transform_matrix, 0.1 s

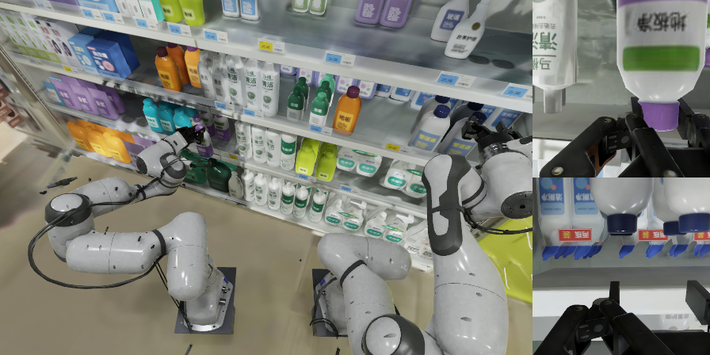R 306 -594 577, 93 -32 -21, 32 95 0, 65. L 630 343 238, 86 -44 -27, 45 89 -1, 36. Camera -315 10 1140, 60 2 -80, 2 -100 -1
right matrix: -0.194 0.323 0.926 0.306 0.070 0.946 -0.315 -0.594 -0.978 0.004 -0.207 0.577; gripper: 0.065
left matrix: -0.248 0.450 0.858 0.630 0.116 0.893 -0.435 0.343 -0.962 -0.009 -0.274 0.238; gripper: 0.036

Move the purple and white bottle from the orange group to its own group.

right matrix: -0.194 0.323 0.926 0.306 0.070 0.946 -0.315 -0.594 -0.978 0.004 -0.206 0.577; gripper: 0.066
left matrix: -0.246 0.450 0.858 0.648 0.120 0.893 -0.434 0.334 -0.962 -0.004 -0.274 0.238; gripper: 0.000
